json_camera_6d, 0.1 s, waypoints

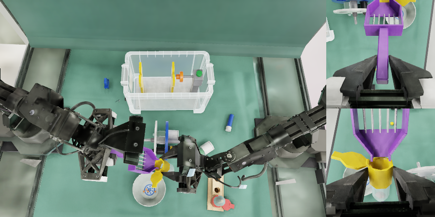R -1 167 718, -83 18 52, 5 -92 40, 36. L -115 107 598, 26 36 89, -7 93 -36, 16. Camera 924, 1 -40 -92
{"right": {"position": [-0.001, 0.167, 0.718], "rotation": [-0.550, -0.358, -0.754, 0.054, -0.917, 0.396], "gripper": 0.036}, "left": {"position": [-0.115, 0.107, 0.598], "rotation": [0.964, -0.034, -0.263, -0.065, 0.930, -0.360], "gripper": 0.016}}

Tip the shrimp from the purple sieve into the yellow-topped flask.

{"right": {"position": [-0.001, 0.166, 0.718], "rotation": [-0.548, -0.357, -0.756, 0.058, -0.918, 0.391], "gripper": 0.000}, "left": {"position": [-0.132, 0.102, 0.584], "rotation": [0.964, -0.032, -0.262, -0.068, 0.929, -0.364], "gripper": 0.000}}
